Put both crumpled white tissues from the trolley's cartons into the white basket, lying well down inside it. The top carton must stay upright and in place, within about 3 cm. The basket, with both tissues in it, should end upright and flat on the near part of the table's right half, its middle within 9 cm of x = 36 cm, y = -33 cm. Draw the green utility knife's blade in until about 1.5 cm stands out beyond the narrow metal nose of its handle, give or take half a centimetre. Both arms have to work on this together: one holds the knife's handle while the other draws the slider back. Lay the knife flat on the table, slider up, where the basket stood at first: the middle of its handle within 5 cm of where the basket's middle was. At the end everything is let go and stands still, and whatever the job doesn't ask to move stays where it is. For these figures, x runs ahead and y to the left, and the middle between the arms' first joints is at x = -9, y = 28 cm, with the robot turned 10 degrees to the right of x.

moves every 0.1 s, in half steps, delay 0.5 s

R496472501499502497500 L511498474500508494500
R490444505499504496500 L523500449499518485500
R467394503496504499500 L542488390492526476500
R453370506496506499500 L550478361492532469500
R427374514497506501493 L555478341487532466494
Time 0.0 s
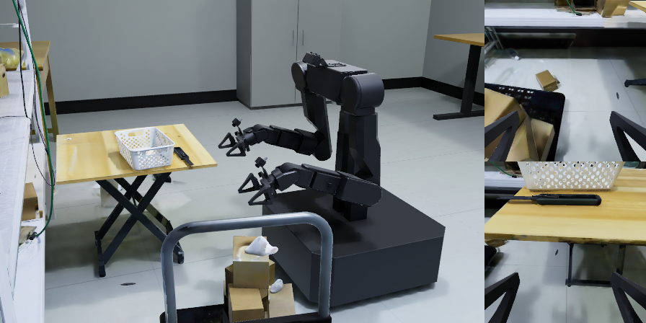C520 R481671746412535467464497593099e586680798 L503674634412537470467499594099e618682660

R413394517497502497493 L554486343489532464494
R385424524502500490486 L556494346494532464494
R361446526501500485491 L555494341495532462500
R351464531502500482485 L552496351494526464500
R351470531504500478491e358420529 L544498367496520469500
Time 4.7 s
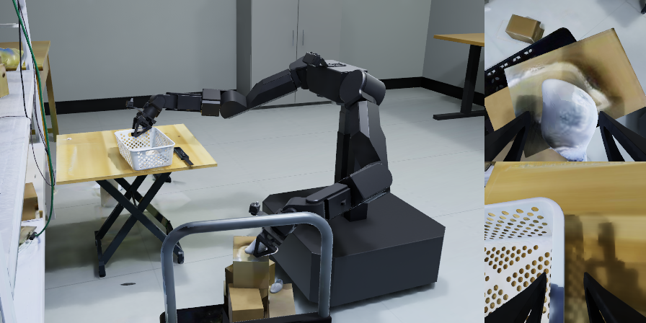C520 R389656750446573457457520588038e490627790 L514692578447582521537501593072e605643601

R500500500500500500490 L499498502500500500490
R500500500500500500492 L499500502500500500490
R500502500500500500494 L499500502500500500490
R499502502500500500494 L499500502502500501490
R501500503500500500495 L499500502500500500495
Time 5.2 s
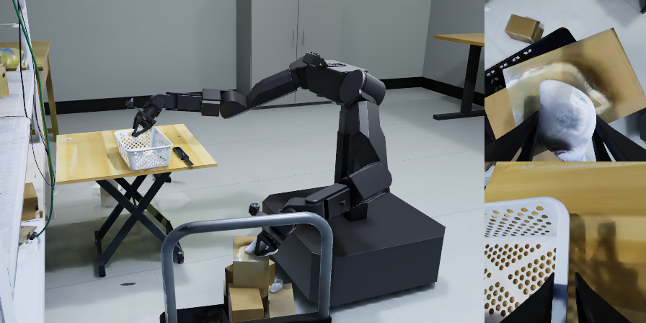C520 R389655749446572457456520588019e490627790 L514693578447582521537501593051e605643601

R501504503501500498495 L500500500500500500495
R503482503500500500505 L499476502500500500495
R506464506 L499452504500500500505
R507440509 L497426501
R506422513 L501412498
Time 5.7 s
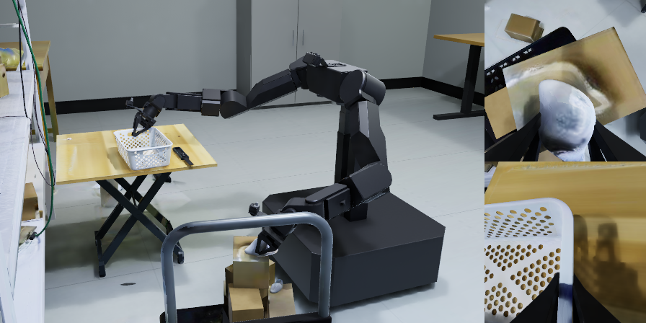C520 R389655749446572457456520588012e490627790 L514693578447582520537501593043e605643601

R503428514497502508500 L505420487493500502500
R499440521497502508500 L504434484492500504500
R498462525498502506500 L502462488
R495476526 L502478490
R494482523 L505486487
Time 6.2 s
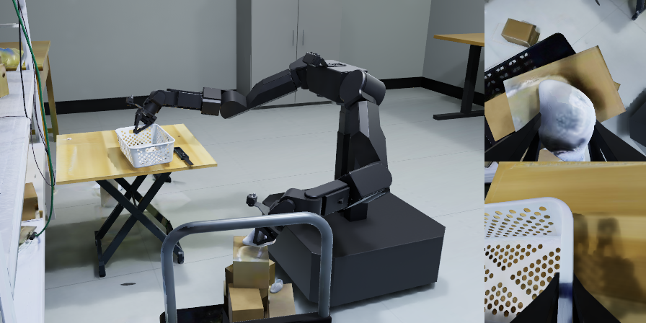C520 R391650748449575458456519588012e490627790 L513684582448582524537497593043e605642601

R494482521 L505486487
R494482521 L505486487
R494482521 L505486487
R496484518 L504488489
R497488508 L502492494
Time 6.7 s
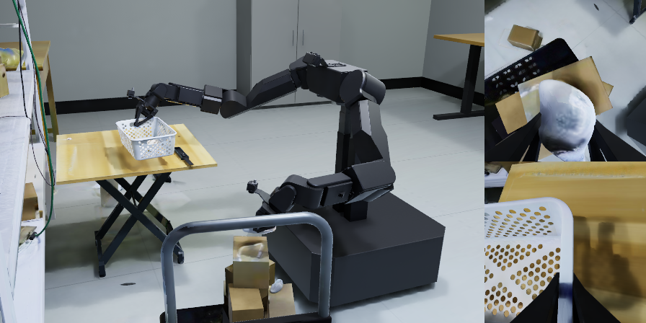C520 R392644748448574457455519587012e490627791 L513676582447582522537499593043e607640599

R500492500
R500496500
hold
hold
hold
hold
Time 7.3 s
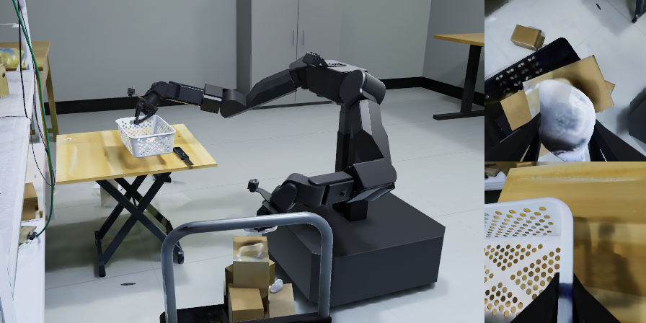C520 R391642751447573458456519588012e490627792 L513674580447582521537500593043e607639598

hold
R517500476498500499490 L500500500500500500490
R537500452
R565504402499494502490
R588516362500490500490
R598508335499486502490
R599498344499486504490
R596494356499488504490
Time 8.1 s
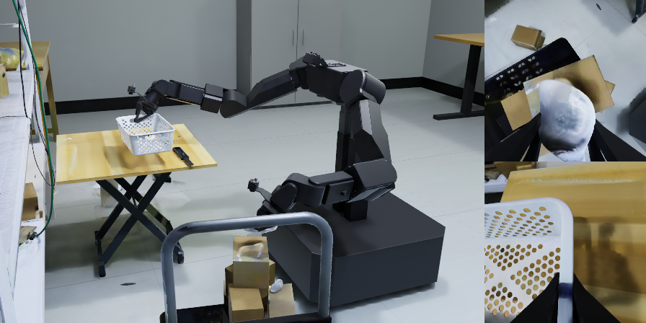C520 R393640751446573458458519589011e491628791 L514674580447582521537500593043e608639598

R598504357499490502490
R603508350499488502490e519532437
R606508349497486501490e517524436
R601506360501488503490
R601508360500490500490
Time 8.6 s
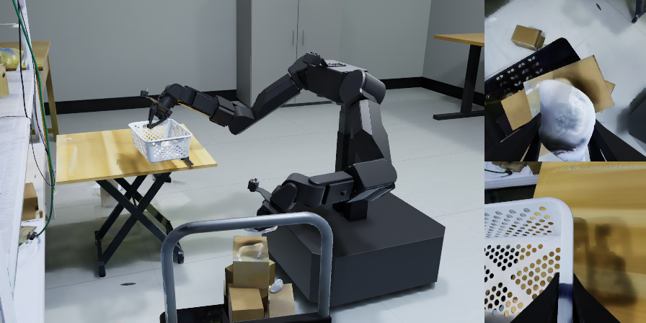C520 R411640725447573456456521587011e497643780 L514674580447582521537500593043e608639598

R596522369499488497490 L484488514502488501490
R582536391499490497490 L469474527503476503490
R561570420501494498490e525522473 L448456562504466508490
R553594430501494498490e527526484 L434460589508456507490
R546616442508494496490 L423454608507458509490e455560543
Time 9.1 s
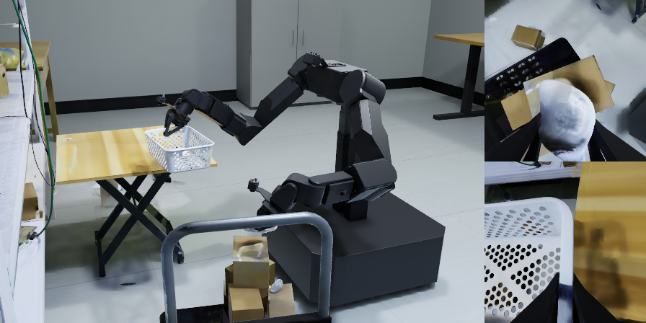C520 R432640696448572454454521586011e501649766 L514674580447582521537500593043e607639599

R538630452506498494490 L422444606507456511490e435546538
R538610452505496493490 L431446592502462507490
R538584460505496493490 L417436600504468512490
R525544473504496495490 L412456615506476506490
R521524478503496497490e497496497 L408474631508486503490e386498538
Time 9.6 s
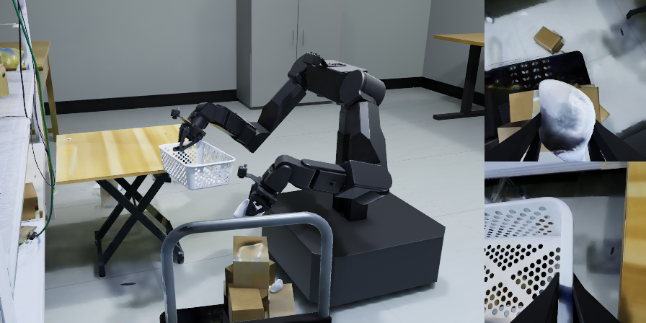C520 R445649676448569450450523583011e506654756 L503663585440580502499497600043e604646603

R518516479e492492499 L411492636505496498490e393484532
R514514486504496499490 L419500630499506491490
R500506500 L420508628503506491490
R498506499 L420516628504504489490
L435522604503504491490e421476542
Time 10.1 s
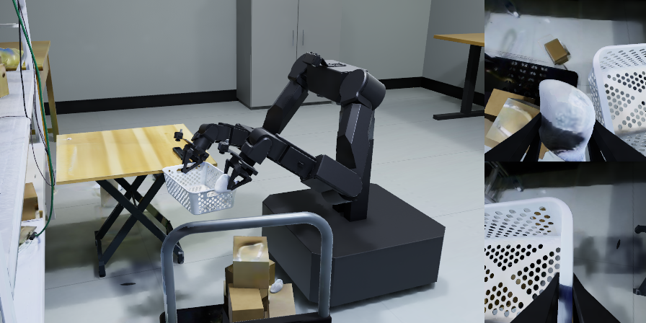C520 R449666671450571451451523584011e512660755 L486651605440578483463491592043e583653613

L448522579499504491490
Re487490508 L463544555503500492490
Re486488510 L471560545
L488578528e502512513
L498596516500500494490e515518505
